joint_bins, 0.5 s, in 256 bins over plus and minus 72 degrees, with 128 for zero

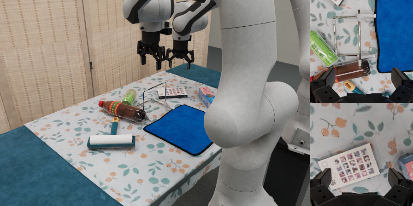R joints 2 27 -3 -105 2 132 12, 644 -258 143, 0 0 -100, -85 -52 0, 85. L joints -10 16 -14 -107 5 122 20, 576 16 245, 1 0 -100, -100 0 -1, 85. Camera -227 788 662, 63 -62 -47, -71 -71 0

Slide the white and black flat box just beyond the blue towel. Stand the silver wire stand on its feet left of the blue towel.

127 131 129 131 128 127 126 255 127 130 128 131 128 128 127 243
